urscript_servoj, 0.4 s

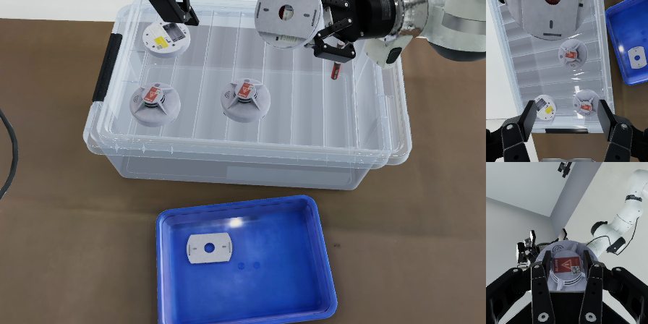R joints 18 21 -9 -96 98 72 36, 528 -18 419, -38 90 21, -85 -25 -46, 45. L joints -17 -6 -14 -86 -6 98 73, 506 114 474, 22 -20 -96, -95 17 -25, 72. Camera 1 13 910, 50 4 -87, 7 -100 -1
servoj([0.3146, 0.3688, -0.1607, -1.6827, 1.7040, 1.2555, 0.6263]) # right
rq_move(124) # right
servoj([-0.3026, -0.1067, -0.2361, -1.5073, -0.1061, 1.7091, 1.2783]) # left
rq_move(44) # left

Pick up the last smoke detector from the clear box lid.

servoj([0.3567, 0.3301, -0.1875, -1.6693, 1.6158, 1.4226, 0.3167]) # right
rq_move(240) # right
servoj([-0.2832, -0.1003, -0.2137, -1.5673, 0.0142, 1.8019, 1.4840]) # left
rq_move(45) # left
